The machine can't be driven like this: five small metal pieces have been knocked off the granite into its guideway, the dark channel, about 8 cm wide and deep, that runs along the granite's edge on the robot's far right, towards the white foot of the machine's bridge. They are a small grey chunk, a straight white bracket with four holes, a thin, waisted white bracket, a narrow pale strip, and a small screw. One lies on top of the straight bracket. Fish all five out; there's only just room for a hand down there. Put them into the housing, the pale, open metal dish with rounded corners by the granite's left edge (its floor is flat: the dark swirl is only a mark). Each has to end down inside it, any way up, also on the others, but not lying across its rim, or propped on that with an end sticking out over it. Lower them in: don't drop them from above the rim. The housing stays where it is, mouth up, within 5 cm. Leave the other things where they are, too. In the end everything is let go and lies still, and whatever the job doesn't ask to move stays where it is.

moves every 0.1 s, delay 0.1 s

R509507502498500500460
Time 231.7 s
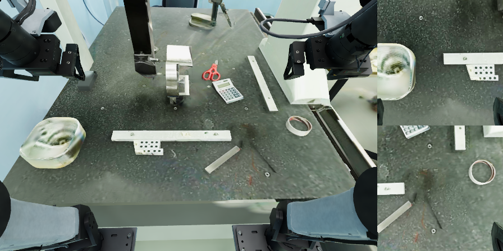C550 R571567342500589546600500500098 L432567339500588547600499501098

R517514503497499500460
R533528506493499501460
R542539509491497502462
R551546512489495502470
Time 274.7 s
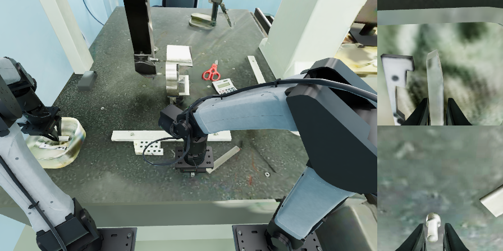C550 R508639317500600499600500502018 L393635347501600499504501600018

hold
R499489500 L500491500
R499477500 L500482500
R513466500500500500515 L501470499
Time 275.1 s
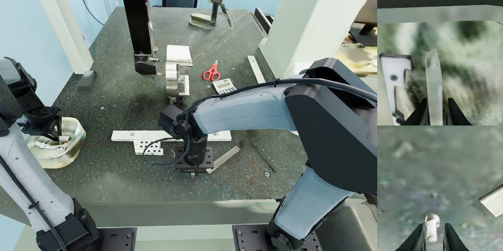C550 R508639317501600498600499502018 L393635347501600499504501600018

R527457500500500501515 L501458501
R553461499500500501508 L514453497501504501510
R571470497 L528450492501507501510
R583485492498497498500 L546458486501516501506
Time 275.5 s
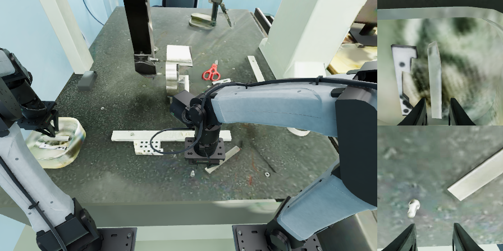C550 R517629319498600500600502499032 L393628347502600498504501600025

R585494488497495497500 L559468483501524501500
R581496490498493498500 L567483480499528500500
R580496492499491499500 L566491480500528500500
R579496494500490499500 L563493483501528501500
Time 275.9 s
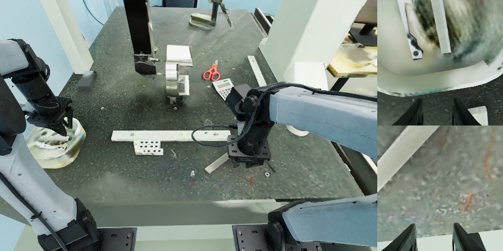C550 R545627317500600498600500492032 L411622342502600497525502597028

R578496494500488499500 L562493485503528501500
R577497494500487499500 L560492488505527501500
R577497494500486499500 L560493489505527501500
R577496497500485499500 L561494488505526501500
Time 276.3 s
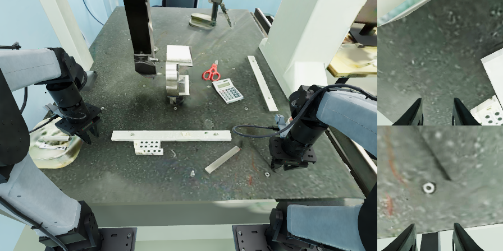C550 R572627315499600498599501488032 L433622336502600495552503586028

R579494504502485498500 L561495489505526501500
R582493508504486498500 L561496488504525500500
R583493508504487497500 L560496488504524500500
R583494506503489497500 L561496487504523500500
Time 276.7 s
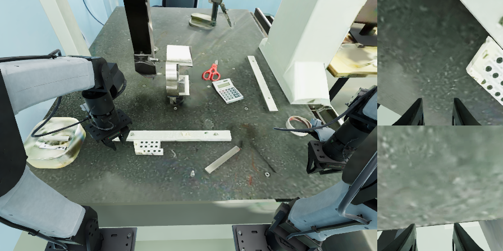C550 R598627313498600496600502491032 L453623331500600495575503566028

R582494505503490497500 L561496486504522499500
R582496504502491497500 L561496486504522499500
R581499503502492498500 L561497487504521499500
R569508502501493498500 L562499488503522499500
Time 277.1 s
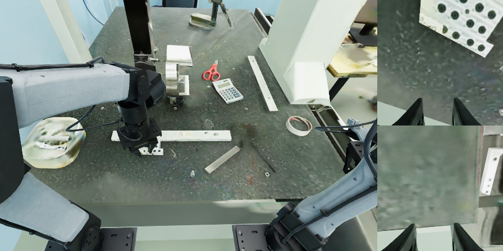C550 R625628314500600498600500495032 L474624325499600496591503542028

R558515500501494499500 L564499491503523498500
R537527500501495500500 L560500494504524497500
R527535501501496500500 L556501495504525497500
R515542503502497499500 L547504495503520497500
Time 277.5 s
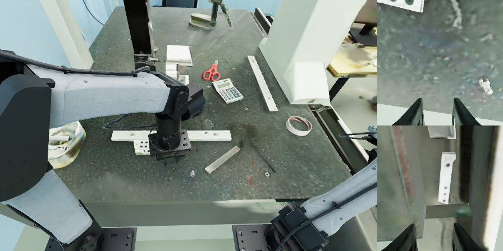C550 R643635313500600497600500498032 L492627319497600496598503518028

R510546504502497498500 L543507497503514497500
R505543503502498498500 L532510499503508497500
R505538503502499498500 L525512501503504497500
R507522504502499497500 L517506503503502497500
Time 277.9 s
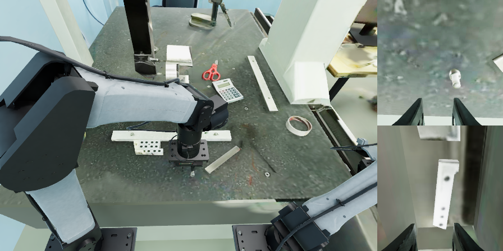C550 R644650313499600496600501500032 L503632317497600496600503503028

R507510504502499497500 L511500503503501497500
R506502503 L508497502502501498500
R503500501 L506496501
L505496500
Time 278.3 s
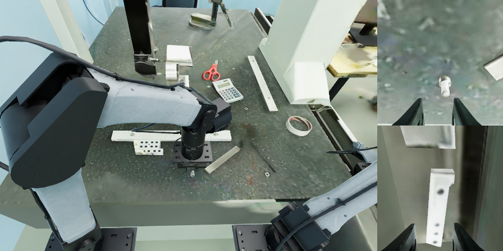C550 R646654313501600498600499500032 L505634317498600497600502503028

L505496500
L505496501
L504496501
L503496502
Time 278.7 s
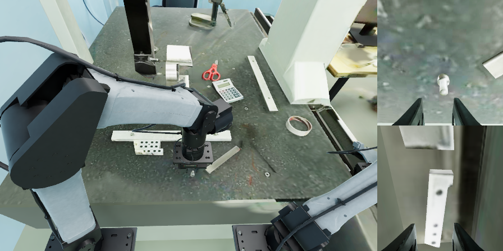C550 R646654314502600498600498501032 L506633317498600498600502502028

L502497502
L501497501
L500498501
hold
